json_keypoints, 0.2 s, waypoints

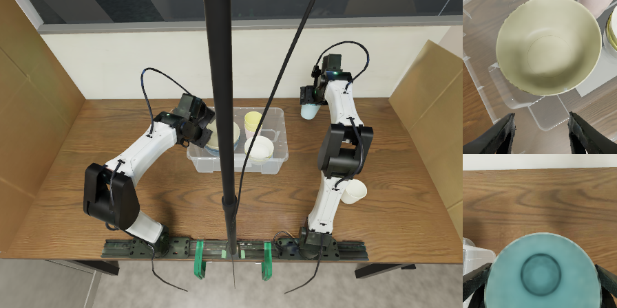R 522 -310 220, 57 0 -82, -2 -100 -1, 77. L 357 113 198, 52 -20 -83, -52 -85 -12, 45. Camera -190 -15 882, 56 3 -83, 2 -100 -2
{"right": {"points": [452.9, -310.1, 317.9, 522.5, -261.4, 220.1, 520.9, -358.7, 219.0]}, "left": {"points": [294.3, 136.4, 297.9, 339.7, 85.2, 194.2, 373.5, 139.9, 202.1]}}

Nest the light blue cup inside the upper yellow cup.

{"right": {"points": [412.6, -246.1, 363.1, 481.7, -204.4, 269.9, 491.9, -259.5, 269.6]}, "left": {"points": [255.3, 205.1, 302.3, 314.3, 133.9, 219.2, 349.1, 189.3, 222.2]}}
